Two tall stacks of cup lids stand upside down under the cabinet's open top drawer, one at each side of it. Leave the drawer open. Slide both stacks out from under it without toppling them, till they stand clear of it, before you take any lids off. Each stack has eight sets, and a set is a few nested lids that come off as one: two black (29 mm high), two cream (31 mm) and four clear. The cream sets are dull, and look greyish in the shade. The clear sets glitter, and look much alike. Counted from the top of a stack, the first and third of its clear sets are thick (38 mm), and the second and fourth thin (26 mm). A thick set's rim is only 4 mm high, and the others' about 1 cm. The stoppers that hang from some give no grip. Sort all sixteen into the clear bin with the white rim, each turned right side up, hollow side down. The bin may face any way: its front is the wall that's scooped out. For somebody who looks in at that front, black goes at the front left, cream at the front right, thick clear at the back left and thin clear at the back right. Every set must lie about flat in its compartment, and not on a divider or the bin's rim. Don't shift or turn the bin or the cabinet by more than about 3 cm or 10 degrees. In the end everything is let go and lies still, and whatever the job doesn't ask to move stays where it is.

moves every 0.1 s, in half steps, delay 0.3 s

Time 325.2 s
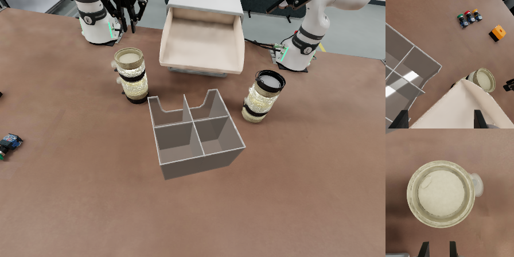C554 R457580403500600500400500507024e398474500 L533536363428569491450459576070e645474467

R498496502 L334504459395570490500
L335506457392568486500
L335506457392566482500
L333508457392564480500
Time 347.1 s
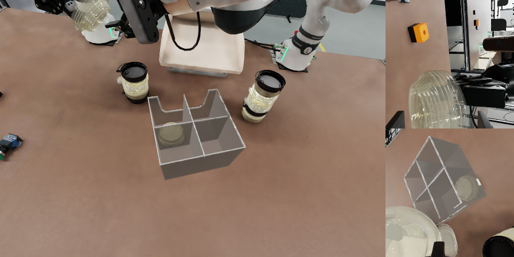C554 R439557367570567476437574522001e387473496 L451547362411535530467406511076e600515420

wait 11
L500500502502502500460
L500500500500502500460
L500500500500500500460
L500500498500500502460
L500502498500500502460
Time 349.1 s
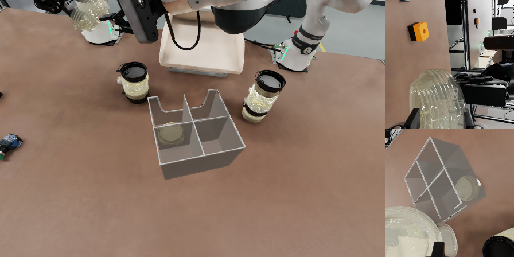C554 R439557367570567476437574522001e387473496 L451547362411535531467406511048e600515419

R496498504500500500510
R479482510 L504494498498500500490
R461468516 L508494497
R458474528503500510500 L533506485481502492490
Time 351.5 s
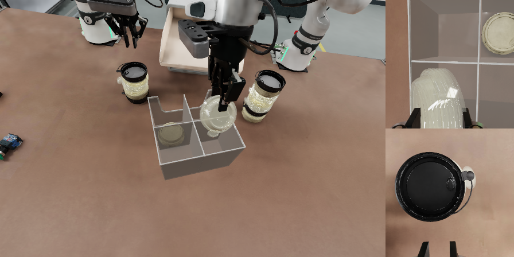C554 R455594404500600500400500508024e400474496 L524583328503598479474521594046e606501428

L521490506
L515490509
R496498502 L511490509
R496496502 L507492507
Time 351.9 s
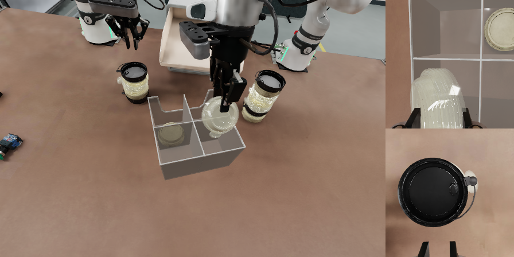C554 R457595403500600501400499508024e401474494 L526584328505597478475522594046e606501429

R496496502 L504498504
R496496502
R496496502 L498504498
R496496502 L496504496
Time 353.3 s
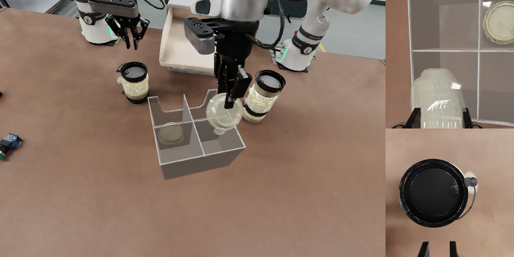C554 R456594403499600501400499508024e400474494 L528582329506597478475522594046e607499430

L496502496
L498502496
hold
hold
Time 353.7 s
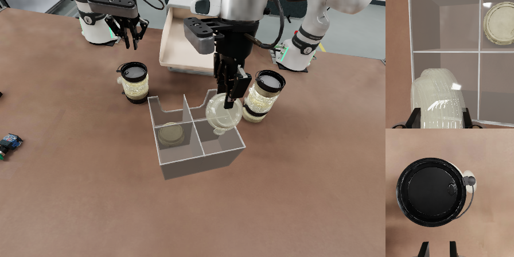C554 R456595403499600501400499508024e400474494 L528582329505597478475522594046e607499430

hold
hold
hold
R497506490 L502510500
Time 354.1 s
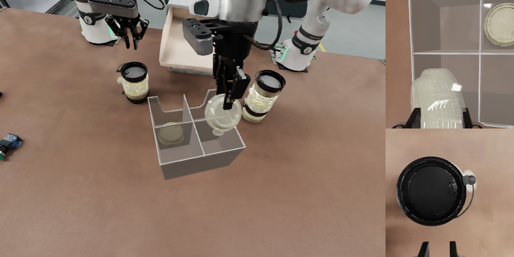C554 R456595403499600501400499508024e400474494 L527582329505597478475523594046e606500429

R490512483 L502520498
R476528462 L499550494
R465544443 L499576492502500500490
R457558430500496498500 L499602490
R459568423 L501618490504498502490
R470570438504496498500 L501610492
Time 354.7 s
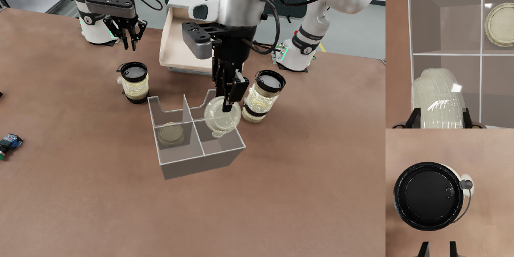C554 R453596400499600499400499509024e400474492 L527586328506597478476523594046e605502428

R484566453506498499500 L501598494
R497556470506496499500 L500572500
R506546477 L500552502
R510532481 L501536506
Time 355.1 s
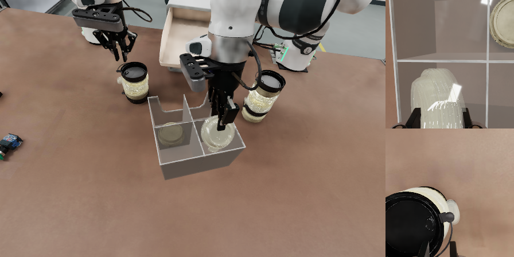C554 R446604393500600498400500509024e400474485 L527604325506597479476522595046e602507425

R508522481 L501528506
R508516481 L501518506
R506512481 L501512508
R506512483 L501508508
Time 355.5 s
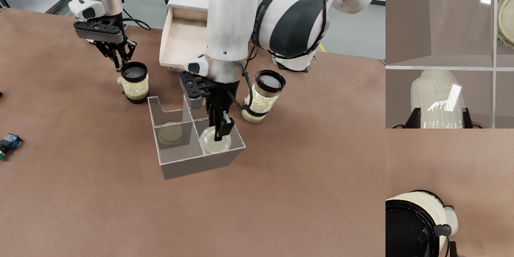C554 R446608392500600499400500507024e400475480 L527611324506598479477522595046e601511423

R507512485 L501504508
R507510489502500500476 L501502508
R505508493502500500476 L501502508
R504502498500500500476 L501502508502496504514
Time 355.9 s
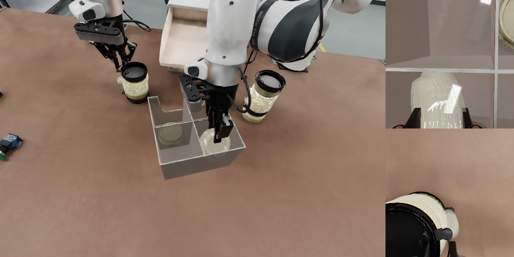C554 R447609391500600499400500507024e401475478 L527613324506598479477522595046e601511422

R502498504500500500493 L501504508502496502507
R501498506 L503502508502498502507
R499496506 L503502508
R497490506 L501494508
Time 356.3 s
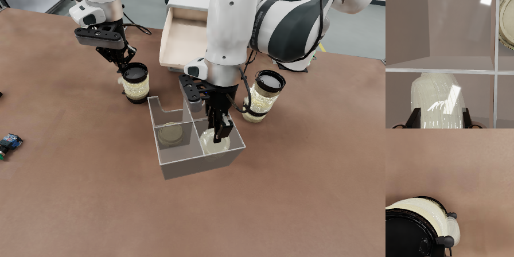C554 R447610389501600500400501507002e401476476 L527613324506598479476522595051e601511422

R497482506 L501484510
R497468506 L501460512
R497454506 L501438516
R497424506 L502404522
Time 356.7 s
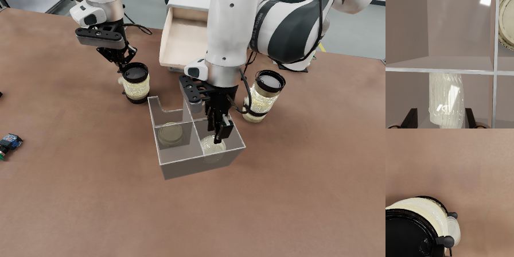C554 R448610389501600500400501507001e401476476 L527613324505598479475521594053e601511422

R497398506 L503380530502502500500
R496382500501500494500 L485370538501518506500
R500378496503496488500 L466370543497534510500
R499390470511488471500 L435370556488560519500
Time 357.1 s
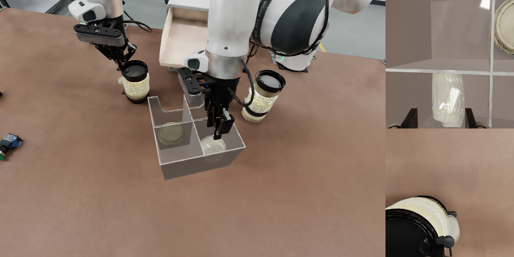C554 R447604388499600500400499506001e400475479 L525604325503598479475522594053e603507424

R501404446518480456500 L412370566480578526500
R502410411524470436500 L392366574471592529515
R505412383527464421500 L387362581463596532515
R513416362526462411500 L385358581455596530514
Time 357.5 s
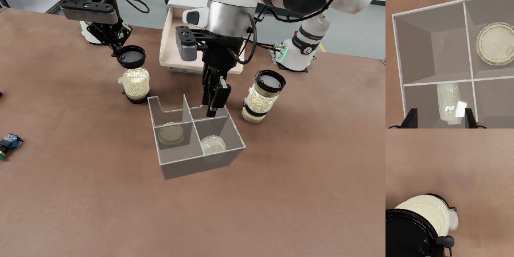C554 R447589385506600503400506502001e399474482 L513584330488596473495526596053e608499429

R520418348524460407500 L387358579446594529500
R526420341519462404500 L386360575438590526500
R529418339515464402500 L386362573432584526500
R529424355510470411500 L395382560434570522500
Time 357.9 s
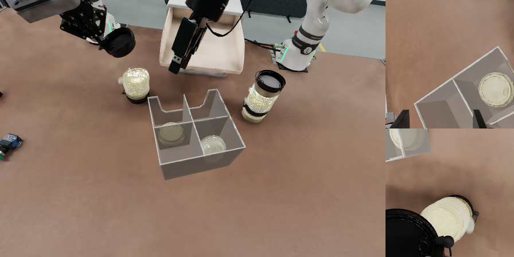C554 R445575370541589520411544488001e394478469 L492562340456583466533550580068e614492434

R526430371505476421500 L406400549440558520500
R525446405501482442500 L426442523455540512500
R528454437498488460500 L434476498470526507500
R529460465498492474500 L435514474482514504500
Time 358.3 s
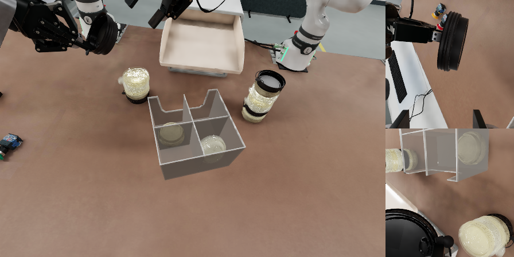C554 R445566351570563534439577482001e388490444 L474541352431562463548578540068e616490435

R529462483496494482500 L428532456490508501500
R525464492495496486500 L423540453492504501500
R522468496497498488500 L422540455492504501500
R520472496497498488500 L434530462494502499500
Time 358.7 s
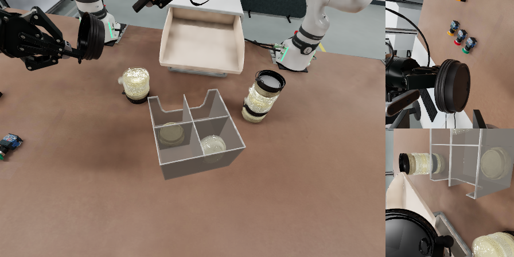C554 R446564343576553538451585480001e384500433 L467539353425556464549583527068e613493433

R520476498497498490500 L447520469494502499500
R516482497497500492500 L466508475494502499500
R512490497 L478502480494502497500
R508496499 L487498485494500497500
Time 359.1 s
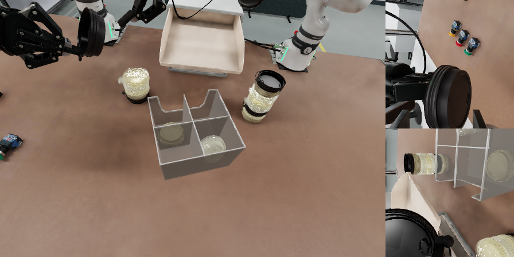C554 R447561343577551538453586479001e384501432 L459545349424555465548584527068e607500428

L489500489493502495500
L489502489493502495500
L491504489495502494500
L491504491
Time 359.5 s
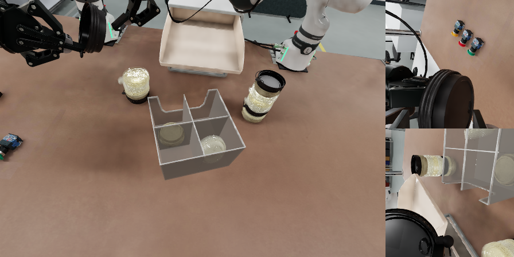C554 R449560343578550538455587478001e385501432 L457545348424554465547584526068e605502427

R496502498 L491504493
R496502498 L494502497
L496502498
hold
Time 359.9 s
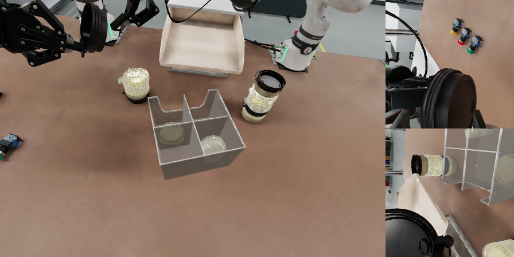C554 R449560343578550538455587478001e385501432 L456545347425555464549584525068e604503427

hold
hold
L504498502
hold
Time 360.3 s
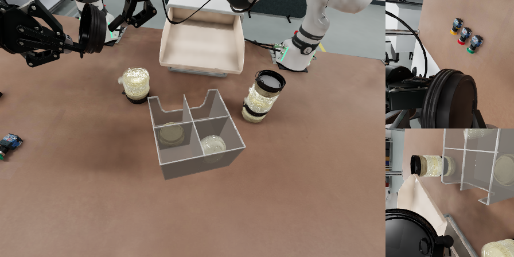C554 R448560343578550538455587478001e385501432 L455546347425555464549584524068e603504427

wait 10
L504500502
L506500503
L506500503
L509502505
L507502505500500500460
L505502506500500500460
L503502506500500500460
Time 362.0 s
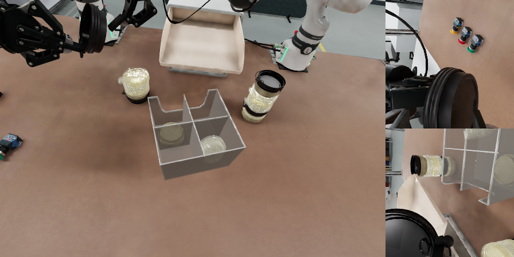C554 R448560343578550538455587478000e385500432 L456545346425555464549584524068e604504427

L500502504500500502460
L500502502500500502464
L500500502500500502465
R500502502500500500524 L498500502500500502465
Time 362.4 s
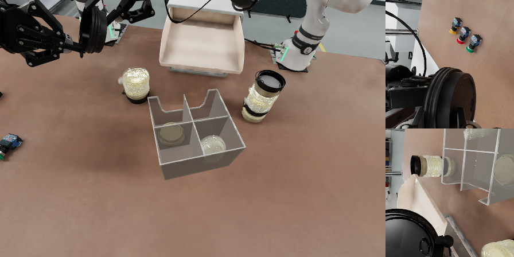C554 R448560343578550537455587478000e385500432 L457545347425555464550583524036e604503427

R500502502500500500524
R498500500500500500524
R496498500500500500510
R477486492 L504498498502498500490
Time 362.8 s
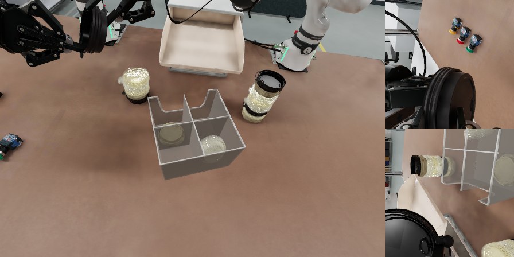C554 R448560343578550537455587478014e385500432 L457546347425555464550583524035e604503427

R460474482 L508500495506496499490
R453478492501500508500 L536518495526488496490
R453484508501502516500 L562534496545480490490
R477526554501508536500 L610562496579464481490
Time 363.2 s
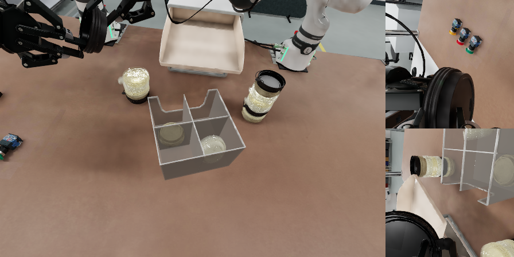C554 R447559342578551537454586478024e385500433 L457546347425555464549584524035e605503427

R501560598501512554500 L648576498600450473490
R524596646499520572500 L675586502611432464490
R537612683494524585500 L687588505613422457490
R535620708490528591500 L685592507606410450490
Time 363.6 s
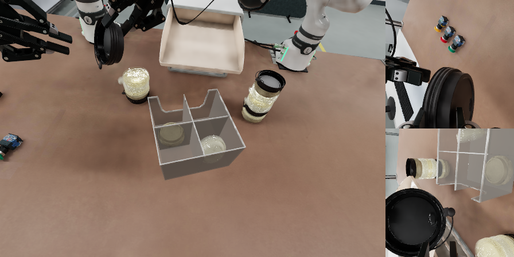C554 R443560343575558533446582479024e386495439 L469555345434571473549567555034e609500427

R526620717486532592500 L677594506597404443490
R518620713482534588500 L655586502583406440490
R513620704476536585500 L632580498571410441490
R510610678475534575500 L584566492550430453490
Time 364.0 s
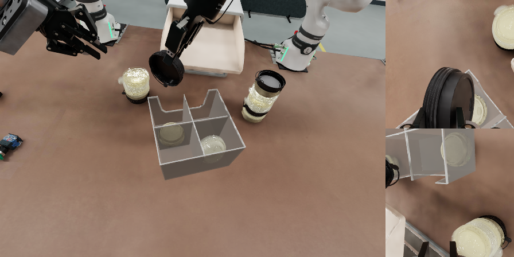C554 R452577366549584523416553487024e395481460 L502570346465594497525512596034e615496425

R508596654474530567500 L547558488535446463490
R502566606478522548500 L507540489520468478490
R496540565481514534500 L485522493511484489490
R490516525486508521500 L476508496504494496490
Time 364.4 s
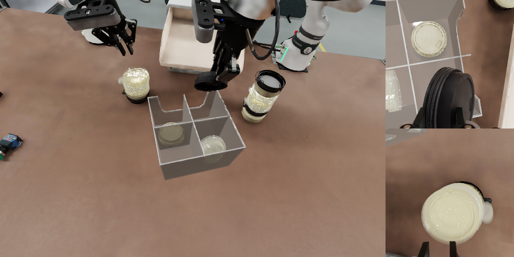C554 R457595395515598509401515501024e399474483 L525580346491598518483481597034e614501421

R488500501491504513500 L476500498
R491494493493500509500 L478498498
R495492490495498507500 L480500498
R495492490495498507500 L479500494
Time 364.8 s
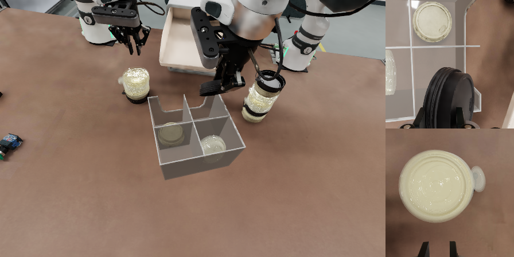C554 R458601404503600503400503508024e401474490 L525583345493597522476477594034e612505418

R495492490495498507500 L479496490
R497492492495500507500 L483490490
R499492494 L489488491
R502492496 L495488494
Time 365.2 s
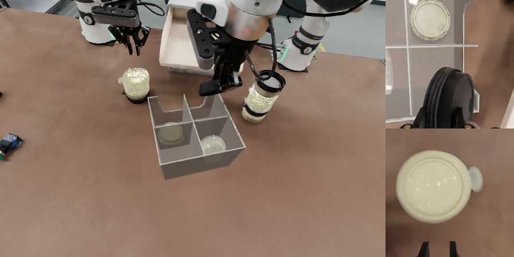C554 R457601404502600502400502507024e401474490 L524584346496597522475478594034e610507418

R502494498 L500492500
L502496502
L502500504
L502500504
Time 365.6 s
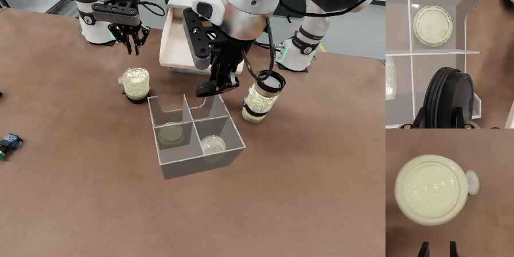C554 R457600403500600499400500507024e401474491 L523583345494598521475478594034e609508417

L504500504
L504500504
L504500504
L504500504
L504500504
L504500504
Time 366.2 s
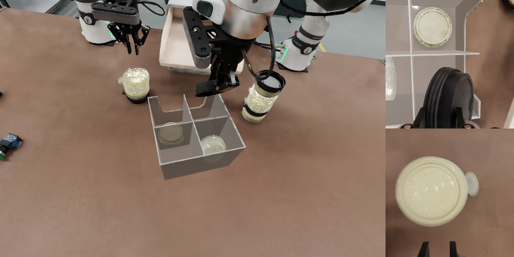C554 R457599403500600499400500508024e401474491 L522583345494597522475478594034e609508417

L504500502
L502498502
L502496502
L500496502
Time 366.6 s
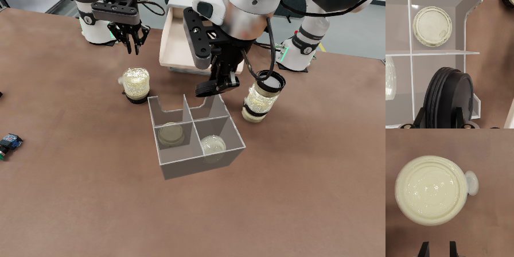C554 R457599403500600500400500508024e401474491 L523583345494597522475477594033e609508417

L500496502
L500496502
hold
hold
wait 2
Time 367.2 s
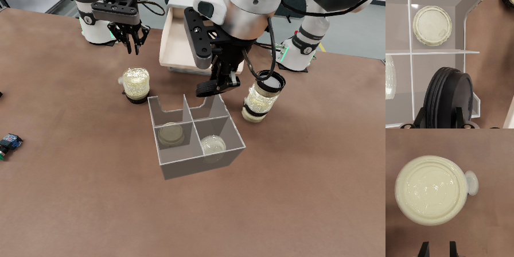C554 R457599403500600500400500508024e401474491 L523583345494597522475477594033e609508417

hold
R497508490 L498512500
R492514483 L496522500
R478530460 L494550505
R466544439 L493574507
R461554425 L491598509
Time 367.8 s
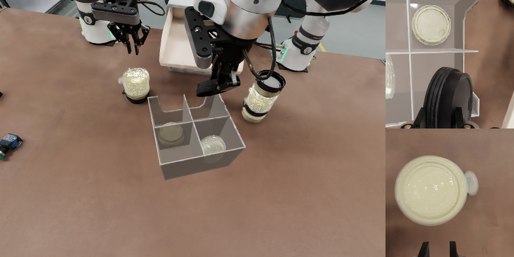C554 R456600403499600500400499507024e401474490 L523583346494597522475477594033e610508417

R461562421 L491612511498500498490
R472560436 L489610509
R484556453502496496500 L489602507
R495546472502494496500 L488584501
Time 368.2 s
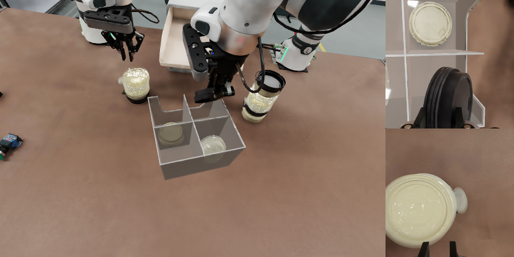C554 R450605395498600499400498509024e401475483 L523595347494597522475477594033e609508417

R501538484500494496500 L488568497
R501524490498496496500 L487552493
R499516492 L487544491494502499490
R497508492 L487534491494502499490
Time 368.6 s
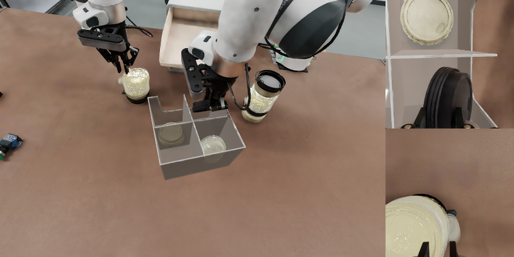C554 R448613390499600501400499509024e401476474 L522608350494597523474476594033e609509417

R495506494 L487526491494502499490
R495506494 L489520489
R495506494 L489516489
R496506496498496500476 L489514487
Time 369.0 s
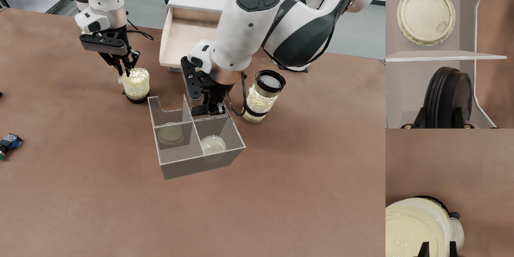C554 R449614390500600501400500509024e401477472 L522612350494597523474477594033e608510416

R496506500500496500476 L489514487
R498504502500498500476 L489514489496502498514
R500502504500498500493 L491514489496502498507
R501500506 L493512487496502498507
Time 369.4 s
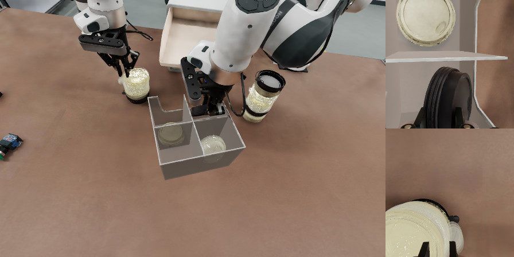C554 R448614388500600500400500508008e401477472 L522612350494597522475477594033e608510416

R501500506 L497506486
R501492506 L499494486
R501486506 L501484488
R499470506 L505462489
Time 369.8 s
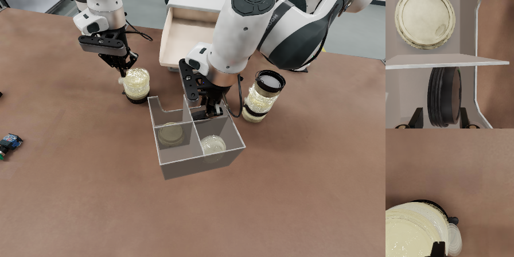C554 R448614388500600500400500507002e401477471 L521614350494598521475478594040e608511416

R498456504 L509444491
R499424506 L515414489
R498396504 L521388488500500496500
R500374500499504494498 L529394465491498493461
